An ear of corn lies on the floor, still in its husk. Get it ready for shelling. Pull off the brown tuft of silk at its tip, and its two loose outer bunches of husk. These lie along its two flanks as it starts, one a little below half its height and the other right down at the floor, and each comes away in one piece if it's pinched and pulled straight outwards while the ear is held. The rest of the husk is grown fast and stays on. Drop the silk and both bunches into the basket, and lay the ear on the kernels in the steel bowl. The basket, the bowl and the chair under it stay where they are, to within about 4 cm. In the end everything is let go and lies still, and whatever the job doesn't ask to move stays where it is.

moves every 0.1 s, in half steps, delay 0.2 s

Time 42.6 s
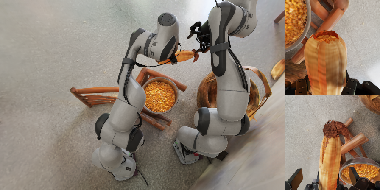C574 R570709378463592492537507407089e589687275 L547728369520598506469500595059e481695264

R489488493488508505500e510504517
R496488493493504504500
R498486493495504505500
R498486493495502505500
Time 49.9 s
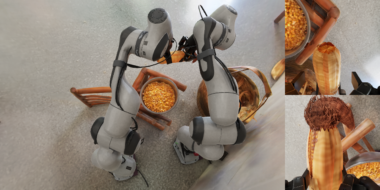C574 R557730373456589486529500404057e583685265 L538714368523596514477492597089e477692257

L425496462569558473500
L426508460572558471500
L431520463574556472500
L440528468576556472500
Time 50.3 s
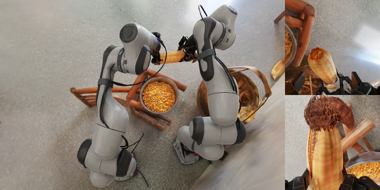C574 R557730373456589486529500404057e583685265 L530706367544584532503463593089e469686236

L452538471576556470500
L463544474576556470500
L473548478572554471500
L481540485555538479500
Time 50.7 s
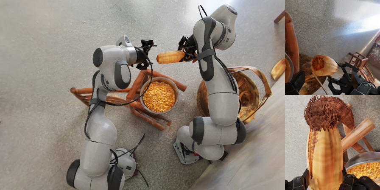C574 R557730373456589486529500404057e583685265 L522707364567562541521431569089e461685220

L482540489558538478500
L486536490562544477500
L485540488569552473500
L485534494551538478500
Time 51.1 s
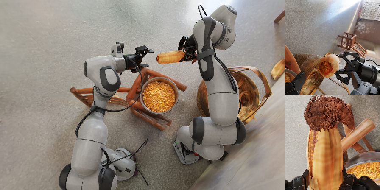C574 R557730373456589486529500404057e583685265 L519713362583541537525412539089e454686218

L491524504530520487500
L500510506514506493500
L507500506507502496500
L505498505505500495500
